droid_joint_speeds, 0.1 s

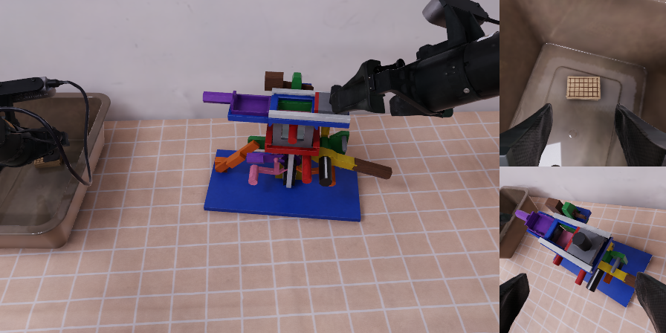R joints 9 94 -75 45 45 -33, 415 -125 224, 46 58 -67, 41 -81 -42, 99. L joints 10 117 -74 2 14 -7, 503 385 65, 59 13 -79, 22 -97 0, 60. Camera 14 18 543, 68 2 -73, -1 -100 -3

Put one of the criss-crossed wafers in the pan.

[0.00, 0.00, 0.00, 0.00, 0.00, 0.00, 0.00, 0.00, 0.21, -0.17, -0.04, -0.06, 0.11, 0.40]
